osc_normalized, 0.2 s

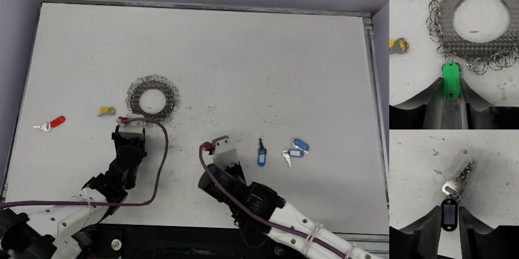R 178 -71 47, 40 12 -91, 35 -94 3, 21. L 318 196 30, 90 4 -44, -2 -99 -12, 21. Camera 158 17 767, 22 0 -97, 4 -100 1

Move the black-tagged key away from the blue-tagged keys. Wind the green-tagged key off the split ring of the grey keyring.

[0.006, 0.067, -0.076, -0.001, 0.004, 0.006, 1.00, -0.010, -0.035, 0.014, -0.010, -0.004, -0.070, 1.00]
